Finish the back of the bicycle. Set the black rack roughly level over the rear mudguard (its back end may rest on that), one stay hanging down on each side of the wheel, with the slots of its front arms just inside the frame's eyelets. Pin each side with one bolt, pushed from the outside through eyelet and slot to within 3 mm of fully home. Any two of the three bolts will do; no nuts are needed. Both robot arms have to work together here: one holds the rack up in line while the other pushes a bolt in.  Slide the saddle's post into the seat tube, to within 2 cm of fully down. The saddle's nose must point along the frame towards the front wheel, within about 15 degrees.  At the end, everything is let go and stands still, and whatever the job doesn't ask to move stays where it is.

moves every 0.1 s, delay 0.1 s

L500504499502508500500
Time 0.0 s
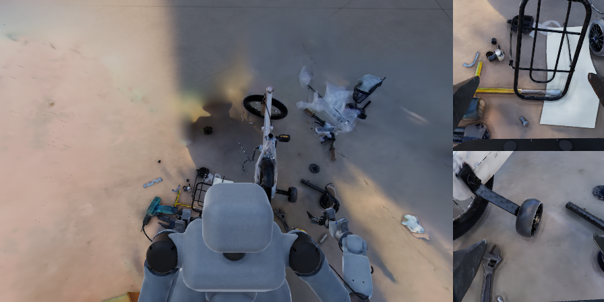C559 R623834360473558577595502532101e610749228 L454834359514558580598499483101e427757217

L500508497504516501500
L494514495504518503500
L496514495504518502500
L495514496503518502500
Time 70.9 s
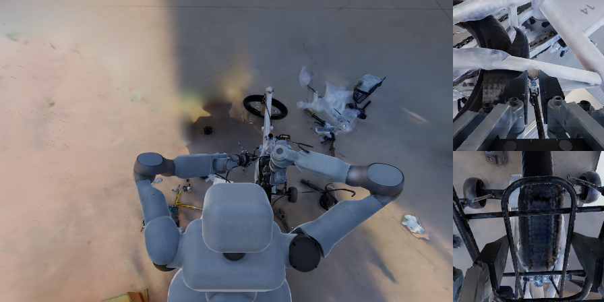C559 R557791387502599516400500508060e628685330 L545810425566560545505436577011e419725362

L503500500
hold
hold
hold
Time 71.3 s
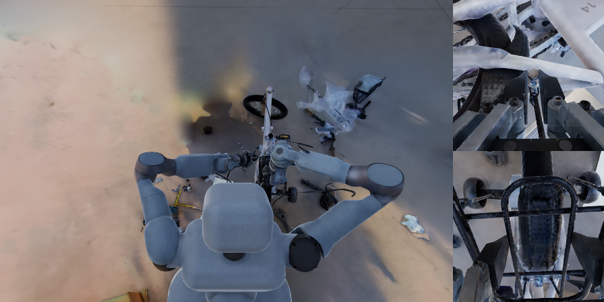C559 R557791387502599516400500508060e628685330 L546810426566560545505436577011e420725363

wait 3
L500501500
L501501499
L502501499
L503500498
L504500498e505493504
L504499498e506492504
L504499499
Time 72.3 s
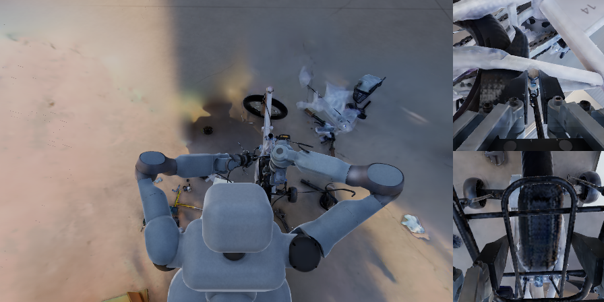C559 R557791387502599516400500508060e628685330 L547810425566560545505436577011e421724363

L503499500
L503499499
L502499499
L502499499
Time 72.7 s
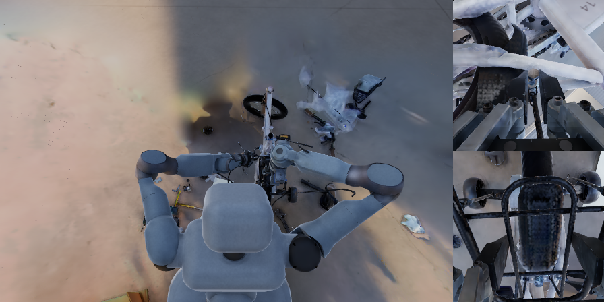C559 R557791387502599516400500508060e628685330 L547809426566560545505436577011e422723364

L502499498
L502499498
L502498499
L502498499e503494502
L502498499e503494502
L502498499
L502498499
L502499499
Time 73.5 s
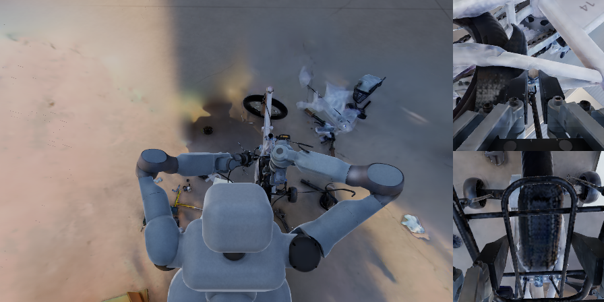C559 R557791387502599516400500508060e628685330 L547809426566560545505436577011e422721365

L502499499
L502499499
L502499499
L502499499
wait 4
L499500499
hold
L499501499
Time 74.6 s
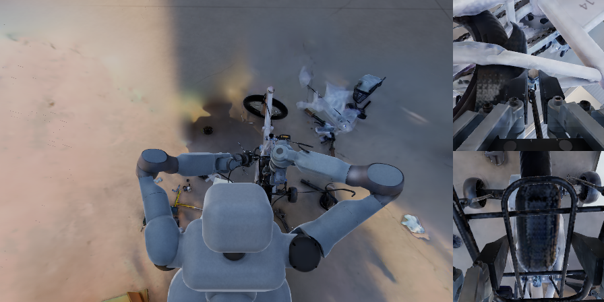C559 R557791387502599516400500508060e628685330 L548808425566560545505436577011e422721365

L499501500
L498502500
L498503500
L498504500
L498505500
L498505501
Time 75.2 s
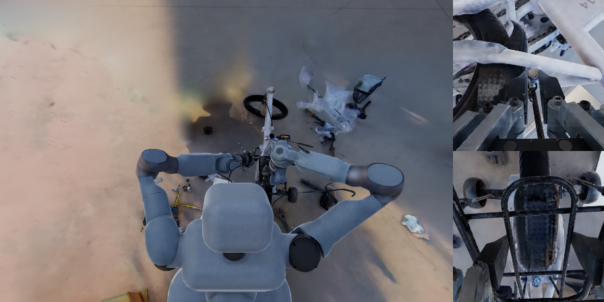C559 R557791387502599516400500508060e628685330 L548809425566560545505436577011e422721365

L498506501
L498505501
L498503500
L498502501
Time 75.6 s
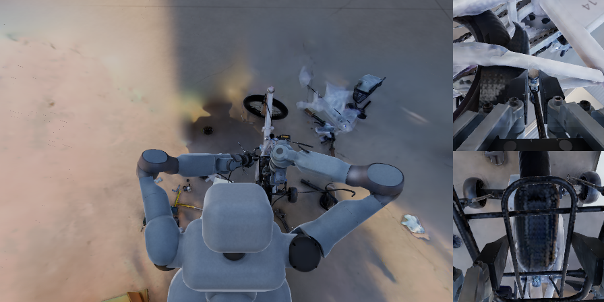C559 R557791387502599516400500508060e628685330 L548809425566560545505436577011e423722365

L498502501
L498502500
L499502500
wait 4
L500499501
hold
L500498501
L500498501
L500497501
L500497501
L501497501
L501496501
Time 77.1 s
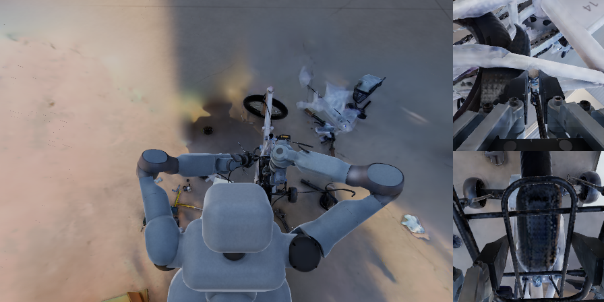C559 R557791387502599516400500508060e628685330 L548810425566560545506436577011e423722365

L501496501
L501495500
L501496500
L501497500
L500497501
L500497501
hold
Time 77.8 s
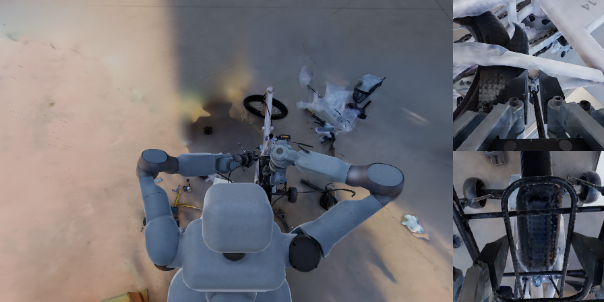C559 R557791387502599516400500508060e628685330 L548809425566560545506436577011e423722365

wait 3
L501500500
L502501500
L503501500
L505500500
L506500500
L507500500
L505500500
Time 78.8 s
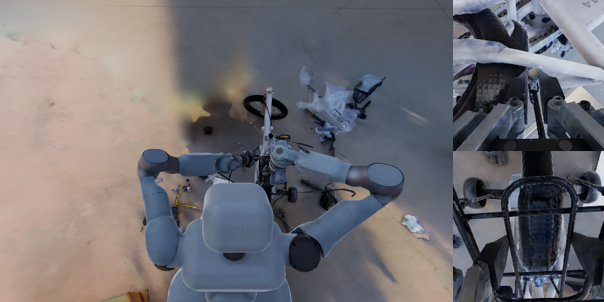C559 R557791387502599516400500508060e628685330 L549809425566560545505436577011e423722365

L503500501
hold
hold
hold
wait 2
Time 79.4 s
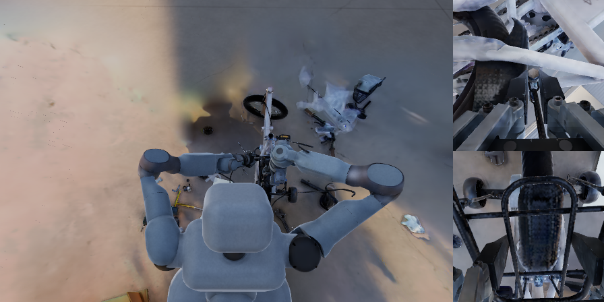C559 R557791387502599516400500508060e628685330 L550809425566560545505436577011e424722365

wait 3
L501500500
L502500500
L503500500
L504501500
L503500500501500500514
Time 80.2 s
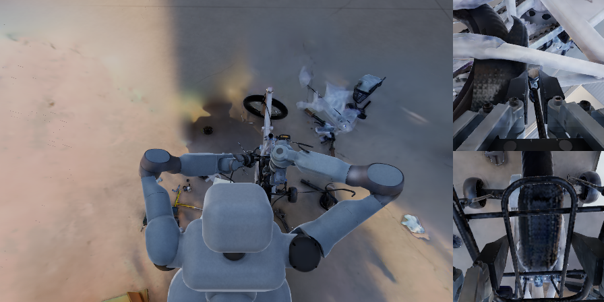C559 R557791387502599516400500508060e628685330 L551809425566560545505436577011e425722365

L501500500501500500509
L500501500500500500506
L499503498
L499503498
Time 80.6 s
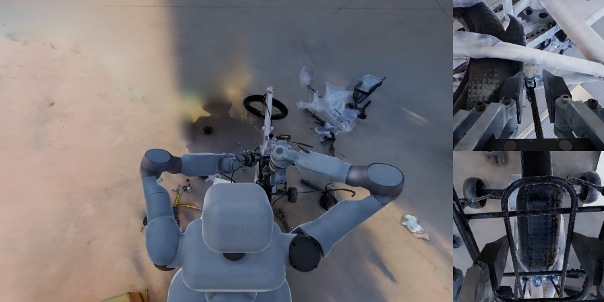C559 R557791387502599516400500508060e628685330 L552809425566559546505436576019e425722366

L499502498
L499502498
L499502499
L499502499
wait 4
R501504498502500500490 L494500500
R501508497505500500490 L488500501
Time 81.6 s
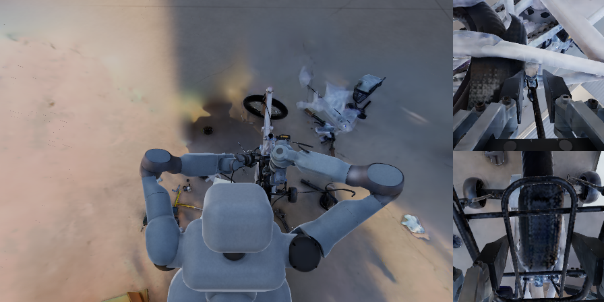C559 R557791387502599517400500508060e629685329 L552809425566560545505436577019e425722365

R501511495505500500490 L489500502
R500511494505500499490 L495499502
R500510495505500499490
R500509495505499500490
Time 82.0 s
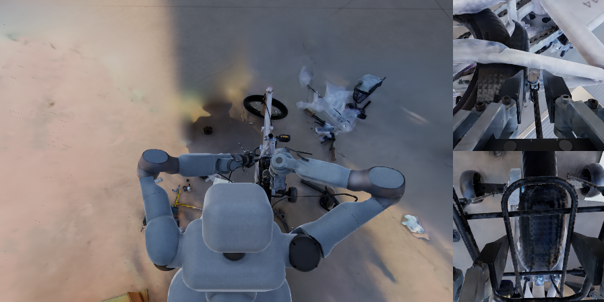C559 R558794386502597525400500508060e630688328 L549810425566560545505436577019e423722365

R500508496504500500490
R499507497503500500490
R499506498503500500490
R499506498503500500490
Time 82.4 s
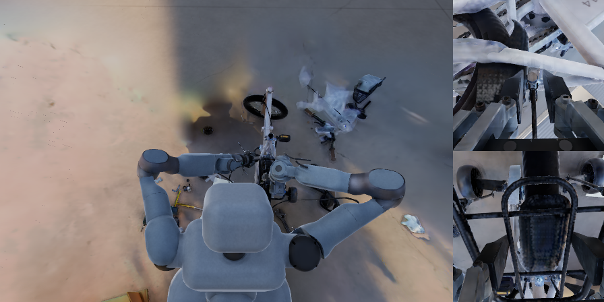C559 R558797385503595530400500508060e631690327 L549809425566560545505436577019e423722365

R500506499503500500490
R500504499501500500515
R500501500500500500515
R500500501500500500512
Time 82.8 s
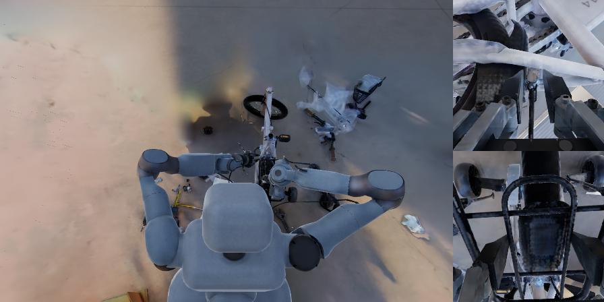C559 R558799385503594533400500508065e632691326 L549809425566560545505436577019e423722365

hold
hold
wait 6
R501487501
R503474502
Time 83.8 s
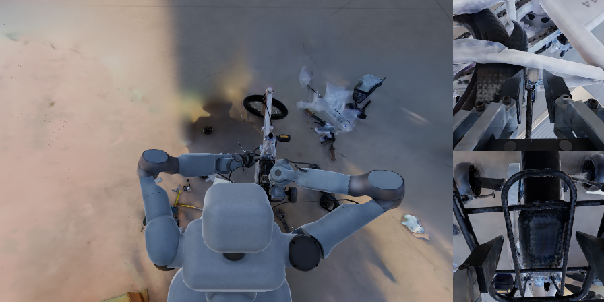C559 R558798385503594533400500508073e632691325 L549809425566560545505436577019e423722365

R516473505505506502500
R529481504508512504500
R521493499505509503500
R521496498505509503500
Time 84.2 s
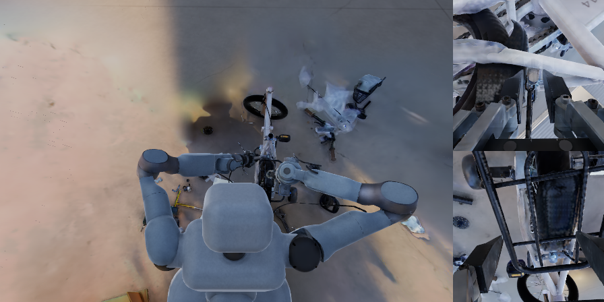C559 R565789387503592539402496517073e638692314 L549809425566560545505436577019e423722365

R529495498507512504500
R525497497505510504500
R523500495505510504500
R530500495507512505500
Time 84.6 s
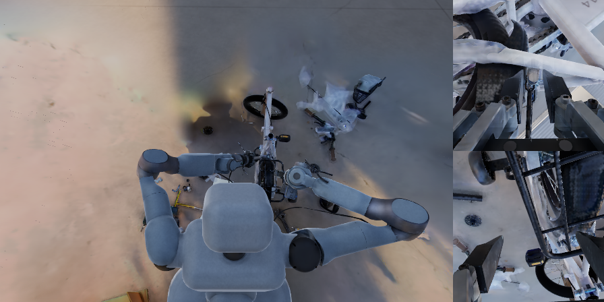C559 R575787387504589546405489530073e642697300 L549809425566560545505436577019e423722365

R524502493504509504500
R523504492505510504500
R529504492507512505500
R524508488504510505500
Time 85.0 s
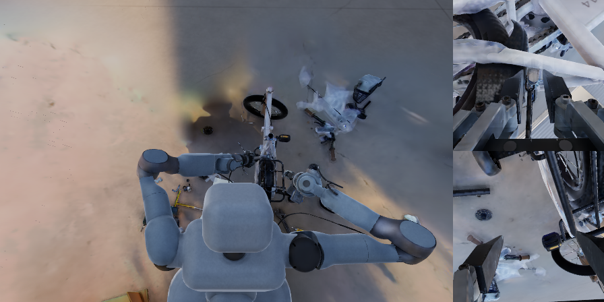C559 R586787386507584554412480543073e644705284 L549809425566560545505436577019e423722365

R523509489505510504500
R527510487507512505500
R523512486504510505500
R521513486504509505500
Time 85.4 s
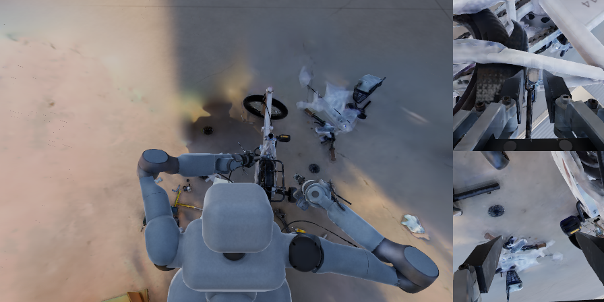C559 R597790383510580559421470553073e642713265 L549809425566560545505436577019e423722365

R526514485506511505500
R526516482505511505500
R524517483505510505500e483512463
R526519483506511506500
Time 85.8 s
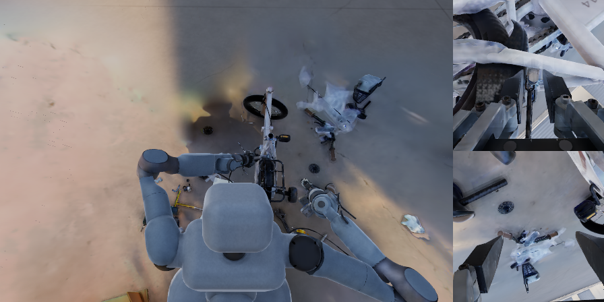C559 R607794378513575565431460560073e637717250 L549809425566560545505436577019e423722365

R524519484504511505500
R524520484504510505481
R525521485505510506481
R527525482503511506486
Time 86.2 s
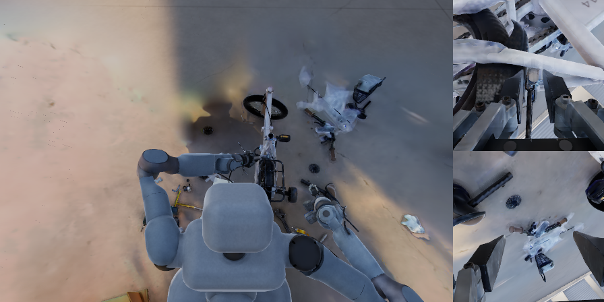C559 R616800373516570569443450565064e631721239 L549809425566560545505436577019e423722365

R525525486504511505479
R525527488505512506483
R523527489504511506488
R522529494504510506500
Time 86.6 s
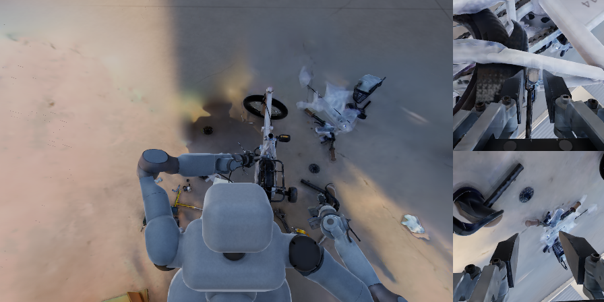C559 R627810368521567571458441569040e626725232 L549809425566560545505436577019e423722365

R521531499504509507500
R521534499504510507500
R519534503504510506500
R515536507503509507500
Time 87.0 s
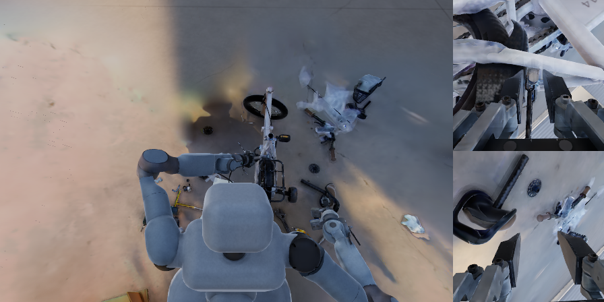C559 R635821369524564573473433569039e623733233 L549809425566560545505436577019e423722365

R514534510503509507500
R512533513503508507500
R508533516503507507500
R506533518503507507500
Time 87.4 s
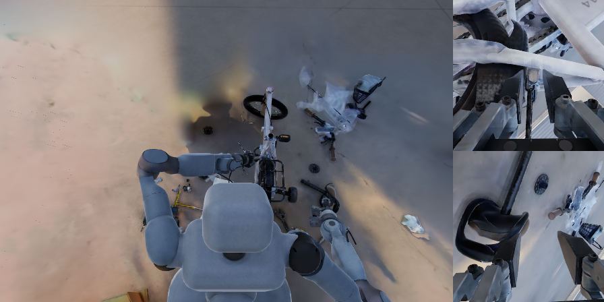C559 R640834374526563573488427567039e621745238 L549809425566560545505436577019e423722365

R503522510502505505500
R502521511501504505500
R501526517502504507500
R501531521502505508500
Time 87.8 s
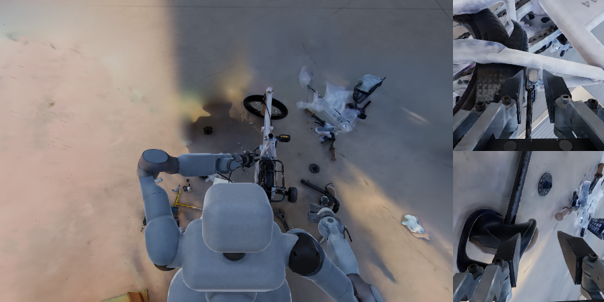C559 R641843380526563573499424565039e618754243 L549809425566560545505436577019e423722365

R501521512501503504500
R500520513501503504500
R499526518502504507500
R499531523502504508500
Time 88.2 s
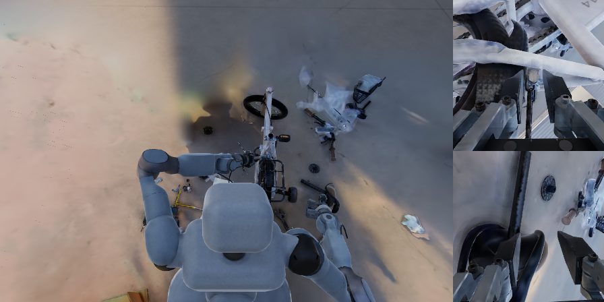C559 R642852387525563574508423563039e615763250 L549809425566560545505436577019e423722365

R501520513501502504500e496513518
R500520514501502505500
R499526518501501507500
R499528522501502507500
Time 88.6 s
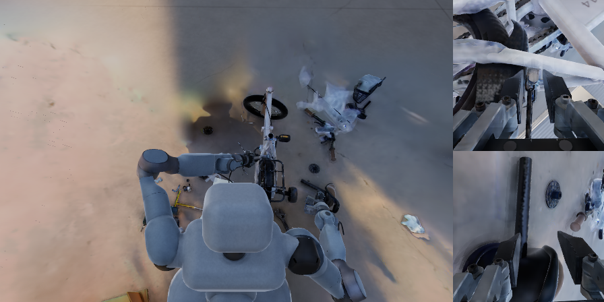C559 R642861394521563575517422561039e612770259 L549809425566560545505436577019e423722365

R501521512500502504500
R499517510500501504500
R499517510500500504500
R499516511501500504500
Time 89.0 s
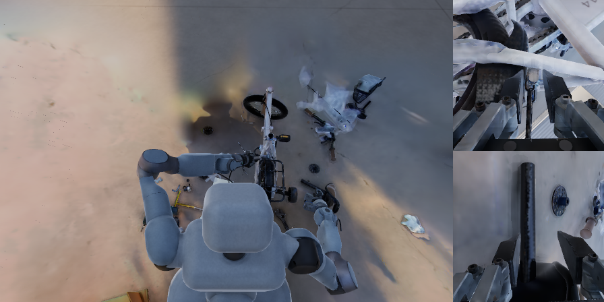C559 R642868401518563575523423559039e609775267 L549809425566560545505436577019e423722365

R499514508501501503500
R499512505500501502500
R497510505500500502500
R498508505
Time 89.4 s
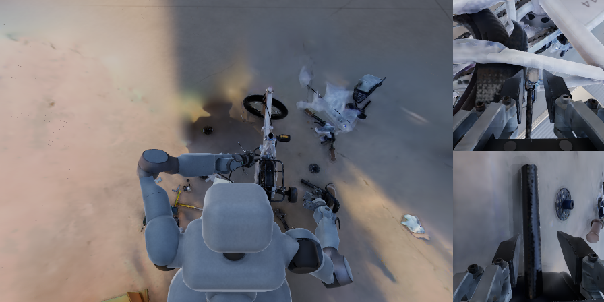C559 R643873404517563576526423558039e607777273 L549809425566560545505436577019e423722365

R497508504500500502500
R497508504
R497508504500500502500
R497505502
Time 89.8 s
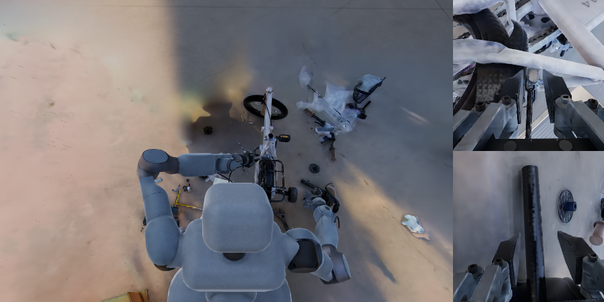C559 R643875406515563576528423558039e607778276 L549809425566560545505436577019e423722365

R497503500
R497502500
R497502500
R497502500
R497501500
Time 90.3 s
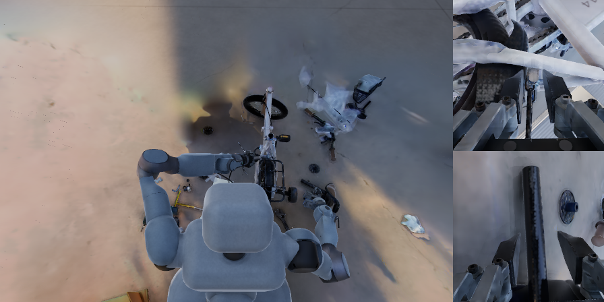C559 R642876406515563576529424558039e606778277 L549809425566560545505436577019e423722365

hold
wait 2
R512506500497506496500
R525511500495512491500
R516507502497508494500
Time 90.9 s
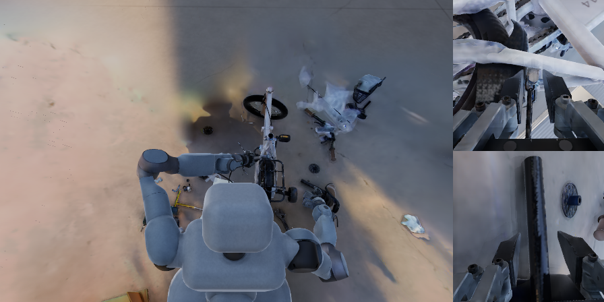C559 R646877406522564573529424558039e605779278 L549809425566560545505436577019e423722365

R514507502498506495500
R520508501497508493500
R516508503497508494500
R511507505499504497500
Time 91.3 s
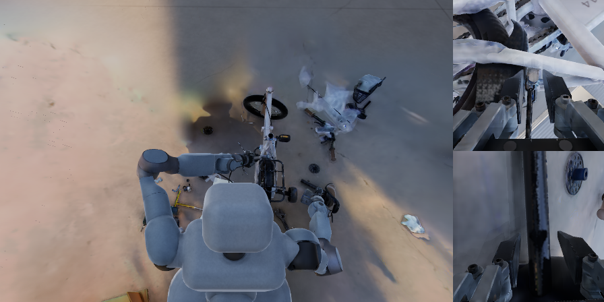C559 R652880407536565567528424558039e602781284 L549809425566560545505436577019e423722365

R510507505
R508508503
R504505501
R503504501
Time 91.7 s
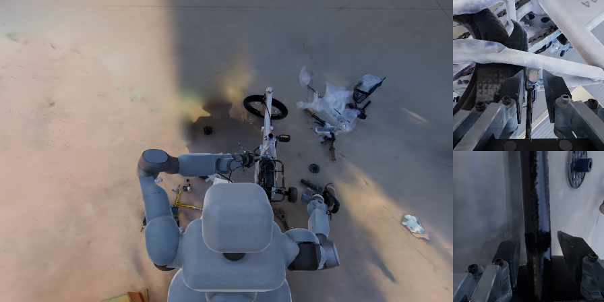C559 R655883409538564566528423558039e601782289 L549809425566560545505436577019e423722365

R504504503
R505504504
R505505504
R504504502
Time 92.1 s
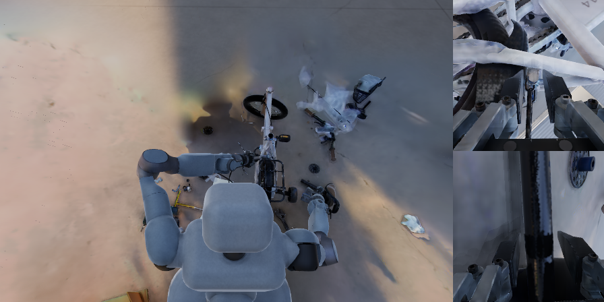C559 R657884410538564567528423558039e600782292 L549809425566560545505436577019e423722365

R502503501499500500461
R501501500500500500461
R501500500500500500472
R501499500500500500480
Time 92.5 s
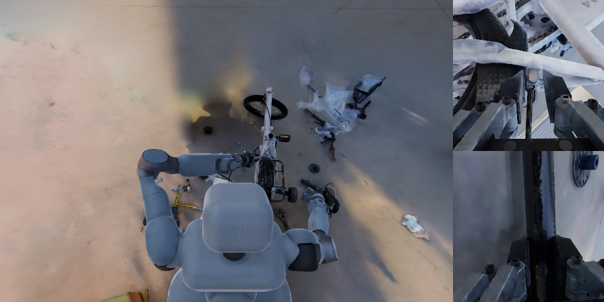C559 R657885411538565566528424558020e600782294 L549809425566560545505436577019e423722365

R501500500500500500481
R501500500500500500482
R501499500500500500482
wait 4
R500485500 L495500501499499499500
R500470500 L490499501498498499500
R502465504 L490499501497498499500
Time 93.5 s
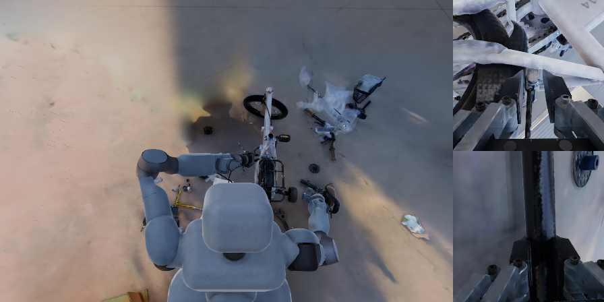C559 R657883409538566565529425560018e601782291 L547809425566560546504436577019e422722364

R501459509503498499490 L495499499494495496500
R498459508502498499490 L498498500491492493500
R499464506501498498490 L498500499491493494500
R496462511501493496490 L498499500491493495500
